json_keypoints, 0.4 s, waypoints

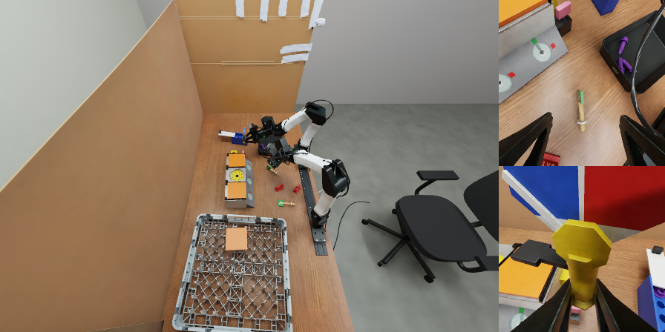R 406 -276 182, 94 16 -31, 17 -98 0, 23. L 233 -115 169, 30 -53 -79, -67 -71 23, 71. Camera 379 622 1060, 0 -61 -79, -100 0 0
{"right": {"points": [293.3, -295.4, 218.6, 401.9, -254.3, 181.5, 409.5, -296.9, 181.6]}, "left": {"points": [197.6, -51.2, 264.7, 202.7, -147.3, 179.7, 263.4, -82.7, 159.1]}}

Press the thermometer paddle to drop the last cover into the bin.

{"right": {"points": [361.9, -274.1, 210.3, 472.8, -239.4, 178.8, 477.2, -259.0, 179.0]}, "left": {"points": [193.6, 16.4, 253.1, 193.9, -62.2, 151.4, 235.1, 18.1, 131.4]}}
